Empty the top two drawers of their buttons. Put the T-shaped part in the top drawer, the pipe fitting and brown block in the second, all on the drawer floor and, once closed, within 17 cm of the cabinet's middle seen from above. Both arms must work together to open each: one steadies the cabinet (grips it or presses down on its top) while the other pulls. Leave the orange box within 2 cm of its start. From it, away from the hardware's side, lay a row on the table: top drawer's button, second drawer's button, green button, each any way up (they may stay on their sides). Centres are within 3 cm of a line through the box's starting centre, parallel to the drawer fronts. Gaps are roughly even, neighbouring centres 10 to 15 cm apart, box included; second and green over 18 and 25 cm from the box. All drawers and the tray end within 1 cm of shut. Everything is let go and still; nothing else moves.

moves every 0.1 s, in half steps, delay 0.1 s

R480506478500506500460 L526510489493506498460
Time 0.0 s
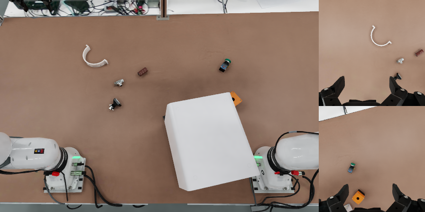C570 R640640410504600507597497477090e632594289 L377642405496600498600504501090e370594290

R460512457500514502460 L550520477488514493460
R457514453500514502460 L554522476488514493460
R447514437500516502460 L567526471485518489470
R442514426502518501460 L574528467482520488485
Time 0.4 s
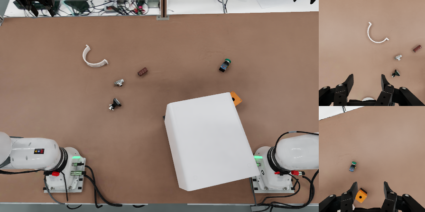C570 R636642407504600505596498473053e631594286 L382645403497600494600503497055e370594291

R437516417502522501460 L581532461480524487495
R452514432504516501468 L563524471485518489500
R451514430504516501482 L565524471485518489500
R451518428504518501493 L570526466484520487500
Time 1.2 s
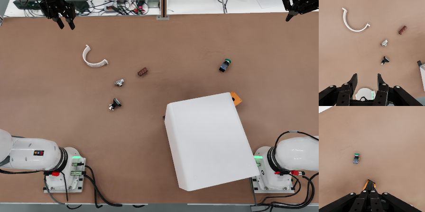C570 R620646389505600503590497457001e629591269 L403654393503597478598492480045e373595295

R439520423505524505500 L578528459482522486500
R448516435503518505500 L562522470485518489500
R445516431503518505500 L564524469485520489500
R443518430504522507500 L570524466482522488500
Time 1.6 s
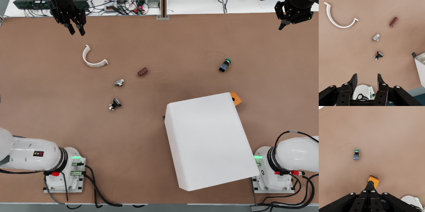C570 R613648382505600503586497449001e629591262 L412657389505596471596487474045e374596297

R435520424504526507500 L579526461480524485500
R447516437503520505500 L563518471484518487500
R446516435505520505500 L563518473484518486500
R443516432506524507500 L567516472483520482500
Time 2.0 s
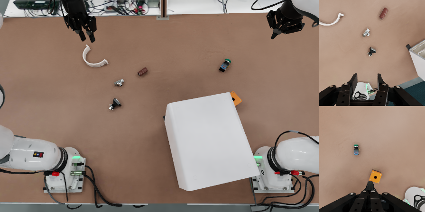C570 R604651372505600502580497440001e628592255 L423663384507592462592479466045e376597300

R437520423504528507500 L576518468482522478500
R451516436503522505500 L562512476485518483500
R450516434503522505500 L562514476485518483500
R445516431503524505500 L566514475484518479500
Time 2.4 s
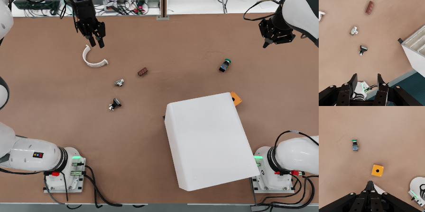C570 R597653365504600502574498433001e628593249 L431666380510589455587470461045e377599303

R437520425504526507500 L575514470482520478500
R451514438503520505500 L559510479485516481500
R453514436505520505500 L560512476485516481500
R448516433505522505500 L566512475484518479500
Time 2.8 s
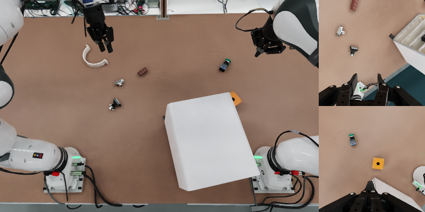C570 R589656356504600501567498426001e627595243 L440670376514584448581461457045e379600307

R439520425503524505500 L577516470482520478500
R453516438503520505500 L562510476485516481500
R453516436503520505500 L566512475485518481500
R450516432503522505500 L572514473484518479500
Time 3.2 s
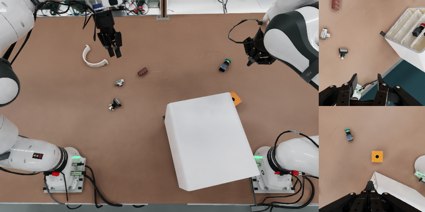C570 R581659347504600501559498419001e627597237 L449674371516579440574450454045e381603311

R442518426503526505500 L581516469481520476500
R456514439503520505500 L564512477485516481500
R455514437503520505500 L568514476484516479500
R452516432503522505500 L572514475484516477500
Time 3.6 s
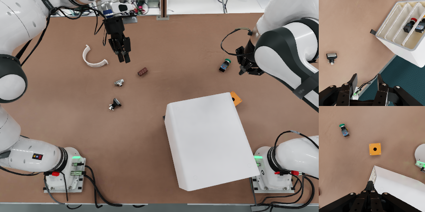C570 R573661340503600500552499415000e626599233 L458677367518573434566442453045e383606315

R443518424503526505500 L583516468483518475500
R457516439503520503500 L566512477487514481500
R459516436503520503500 L571514478486514479500
R454516433501522504500 L577516476487512472500
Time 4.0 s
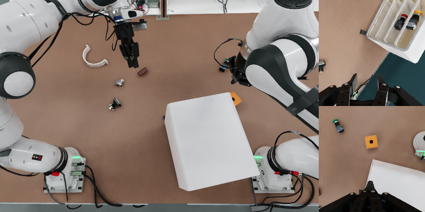C570 R565664330503600500543499410000e626601229 L468681362519566427557432453045e387611320

R446518425501526506500 L586518474486512469500
R459514438501520504500 L569514480490508476500
R461516436503520503500 L571516480488508476500
R458518434503522503500 L577518478487508472500
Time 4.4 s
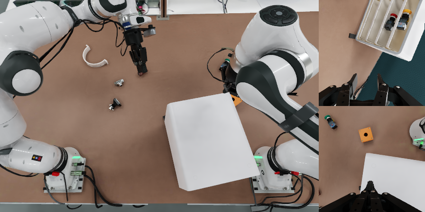C570 R557666322502600500534499406000e626603225 L478685357522559422547424455045e389615324

R448522427501524504500 L588520473486510469500
R462518442503520503500 L572516482489508474500
R471530452503516503500 L575518479489508474500
R477544460501516506500 L581518479487508472500
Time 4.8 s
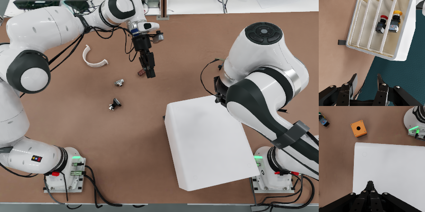C570 R549670313503600499526498404000e625605223 L487689353524551418536417458045e393620328

R476556461501516506500 L592518472486510469500
R485546473503514505500 L574514481489508474500
R494542483505510505500 L575516477487508474500
R498538490505508505500 L578516474486508470500
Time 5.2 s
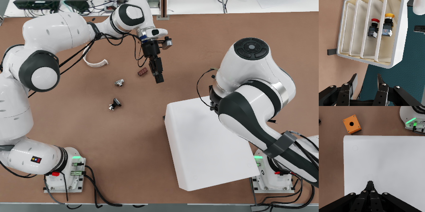C570 R547676310502600498522497403000e625606221 L496692348525545414526411462045e396626331

R500538494505506505500 L583518468484508469500
R500536494505506505500 L584522458486508470500
R500532494503506505500 L582526450487508472500
R500528494503504505500 L573524440491504480500
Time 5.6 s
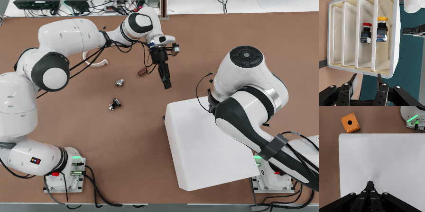C570 R546682309503600498521498402000e625606221 L506697342525536410514407467045e401633334

R500526494503504505500 L565520438494502485500
R499518494503504505500 L546508455498500490500
R499516494503504505500 L532504457498498492500
R497514495503504505500 L522502457499498494500
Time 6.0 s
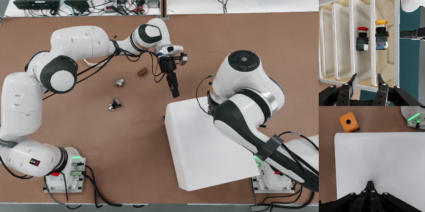C570 R547686309503600498521497402000e624606220 L514701334525532409508405469045e405637334

R497514495503504505500 L518504456499496494500
R499516494503502505500 L514504457
R499516494503502505500 L510498466
R499520494503504505500 L505494472
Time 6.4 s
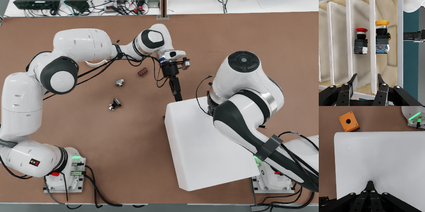C570 R546686309502600498521498402000e624606220 L517704329526530408508405471045e406637334

R500522494503504505500 L504492474
R500524494503504505500 L506492474
R502528493503504503500 L505494472
R502530493 L507494471
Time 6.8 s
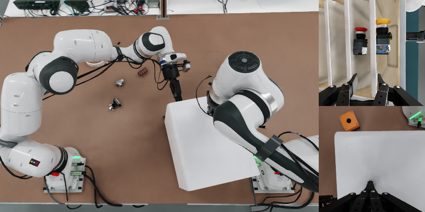C570 R546686310502600499520499402000e624606220 L518705326526530408508405471045e406636333

R502532493 L507494471
R502532493 L504492476
R502532493 L504490483
R502532493 L501490487
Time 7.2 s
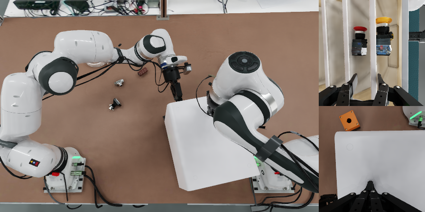C570 R546686310502600499521499402000e624606220 L518705324526530408508405471045e406636333

R502532493 L501488489
R504532491 L501488489
R504532491 L501488489
R504532491 L501488489
R504532491 L500490492
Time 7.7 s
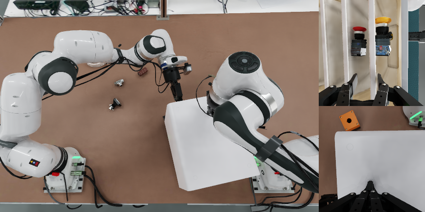C570 R546686310502600499521499402000e624606220 L519705323527530408507405471045e406635332

R504532491 L497494495
R504532491 L496498499
R504532491
R504532491 L499502502
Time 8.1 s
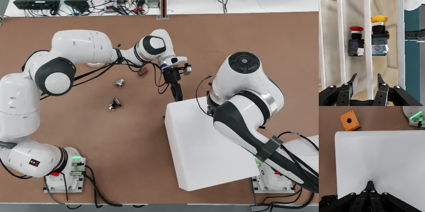C570 R546686310502600499521499402000e624607220 L519704322527531409506405470045e406633331

R504532491 L499502504
R504532491 L497500505
R504532491 L497500505
R504532491 L499500504
R504532491 L500500498500500500490
R504532491 L502502491500500500490
R504532491 L502502491500500500481
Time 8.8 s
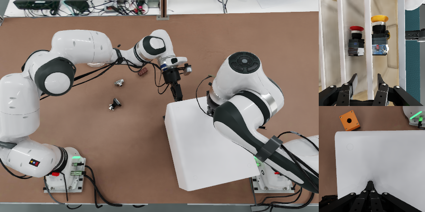C570 R546686310502600499521499402000e624607220 L519704322527531409507405470036e406633331

R504532491 L502500493500500500490
R504532491 L503498495500500500484
R504532491 L503498497500500498492
R504532491 L504500499500500500475
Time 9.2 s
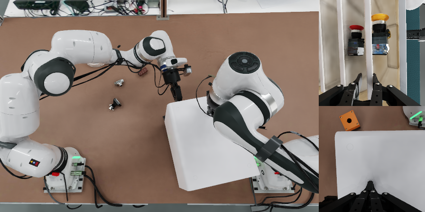C570 R546686310501600499521499402000e624607220 L519704321527530409506405470019e405632331

R504532491 L502504500500500500481
R504532491 L502506500500502500483
R504532491 L500510502502502500486
R504532491 L500510502502502500486
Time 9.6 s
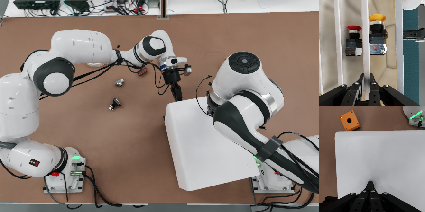C570 R546686310501600499521499402000e624607220 L519703321527530409506405471014e405632331

R504532491 L500510502502502500486
R504532491 L500510502
R504532491 L500510502
R504532491 L500510502
R504532491 L500510502
R504532491 L497510528502496500490
R504532491 L493508551501492498490
R504532491 L486508582503486495490
R504532491 L482508606502482493490
R504532491 L483508601500484494490
R504532491 L483508601500482494490
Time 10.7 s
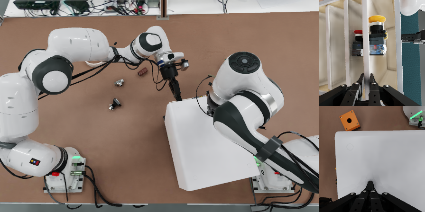C570 R546686310501600499521499402000e624607220 L517703329533531411507405469015e403632332

R504532491 L484508599499484494490
R504532491 L487508586497486495490
R504532491 L487508586496486493490
R504532491 L488508582496486493490
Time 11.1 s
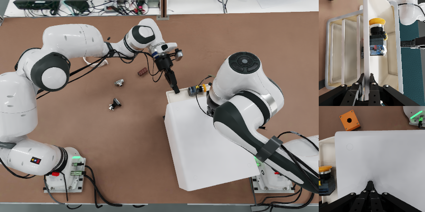C570 R546686310501600500521499402000e624607220 L515703342540533414507406468014e400633334

R504532491 L488508575496488493490
R504532491 L491508568494490493490
R504532491 L494508551495492495490
R504532491 L494508543495494495490
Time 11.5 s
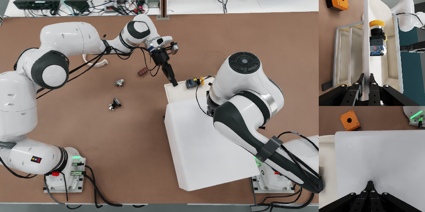C570 R546686310501600500521499402000e624607220 L513703352546532417507406467014e398635336

R504532491 L495508538495494495490
R504532491 L495508538495494495490
R504532491 L495508538495494495490
R504532491 L495508538495494495490
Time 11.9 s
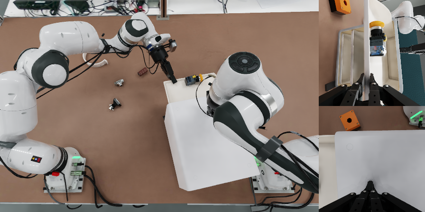C570 R546686310501600500521499402000e624607220 L513703354548532418508406467014e397635337

R504532491 L495508536495494495490
R504532491 L495508536495496495490
R504532491 L498508532495496495490
R504532491 L498508525495498495490
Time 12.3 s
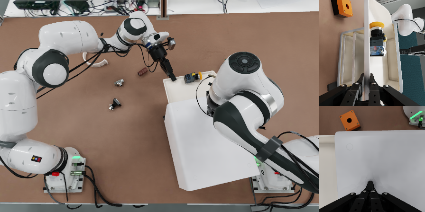C570 R546686310501600500521499402000e624607220 L512703357549532419508406467014e397636338

R504532491 L499508521495498495490
R504532491 L498508517495498495490
R504532491 L500508516495498495490
R504532491 L500508516495498497490
R504532491 L500508516495498497490
R504532491 L500508516495498497490
R504532491 L500508516495498497490
R504532491 L500508516495498497531
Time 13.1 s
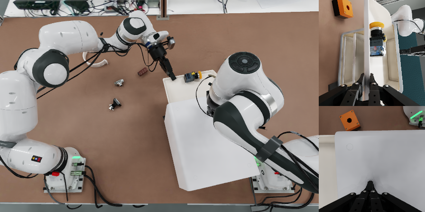C570 R546686310501600500521499402000e624607220 L512703358550532419507406468014e397637338

R504532491 L500508515495498497531
R504532491 L499508513495498497531
R504532491 L502504510495498497521
R504532491 L506494507495498497509
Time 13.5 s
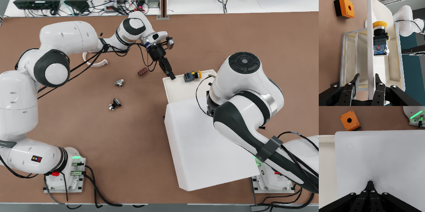C570 R546686310501600500521499402000e624607220 L511705359550531419507406468040e397638339

R504532491 L508486506
R504532491 L508484506
R506532490 L508484506
R506532490 L507484504
R506532490 L507486504
R506532490 L507486502
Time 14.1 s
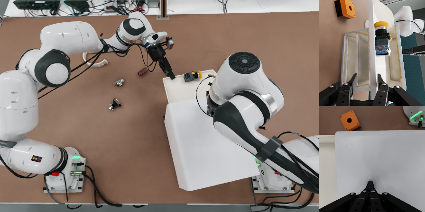C570 R546686310501600500521499402000e624607220 L511706360550531419507406468045e397638339

R506532490 L507486502
R506514490 L490480527503498505500
R506496490 L476474552511498512500
R506494490 L475476548511498512500
R504474493 L449484544516500521540
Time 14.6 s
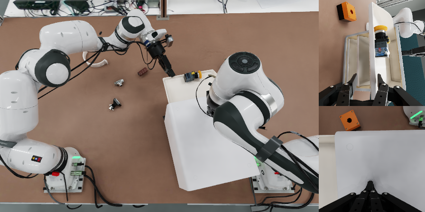C570 R546686310501600500521499402000e625607220 L510704366552534422507407464045e396638339

R505452495 L426492535522500528540
R505440497 L419494531522500529540
R504430509501502504540 L406498518524498531529
R505428521502502501540 L396506504525498533517
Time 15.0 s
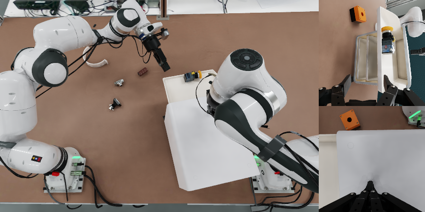C570 R545681309499600499521499402001e625606220 L502705373549547426515412454082e394633337

R508428533502500500540 L387518494525496535505
R511446528501500498540 L410514488520496528500
R507462542500498500540 L408516480521496526500
R504474555498494500538 L403518477525496527500
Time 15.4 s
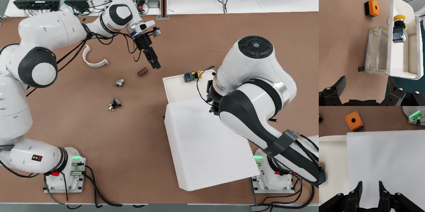C570 R544674313497600500519501402050e624606222 L490707374544560433526420446086e390624332

R501480568497492503526 L395522475528496528500
R496484582497490503514 L385518472530496529500
R490486589495490505500 L378514467533496531500
R488488584497490505500 L388510465532496529500
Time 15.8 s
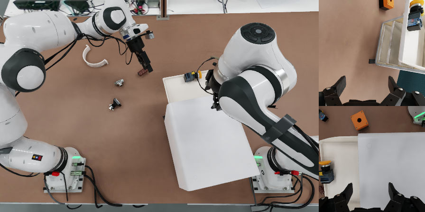C570 R543672322495600499522500402076e621603227 L478711373538573442536431437086e387614323

R488490584497490505500 L388508458532494529500
R488488584497490505500 L387508455532494529500
R489488579499490504500 L392510456532492527500
R488488582499490504500 L389512452532492529500
